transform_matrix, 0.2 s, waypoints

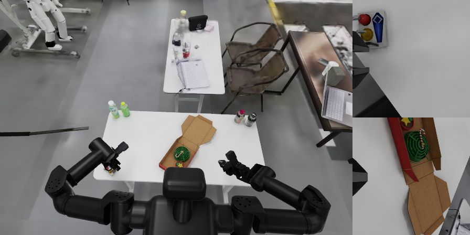R 361 -255 157, 54 45 -71, 64 -77 0, 0. L 320 408 112, 1 -2 -100, -61 -79 1, 23. Camera -103 28 1376, 55 1 -84, 3 -100 1
right matrix: 0.542 0.640 0.544 0.361 0.452 -0.768 0.453 -0.255 0.709 0.000 -0.706 0.157; gripper: 0.000
left matrix: 0.792 -0.610 0.011 0.320 -0.610 -0.792 -0.018 0.408 0.020 0.008 -1.000 0.112; gripper: 0.023

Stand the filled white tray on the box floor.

right matrix: 0.544 0.638 0.546 0.361 0.451 -0.770 0.451 -0.255 0.708 0.001 -0.706 0.156
left matrix: 0.814 -0.581 0.003 0.319 -0.581 -0.814 -0.001 0.424 0.003 0.000 -1.000 0.106; gripper: 0.022
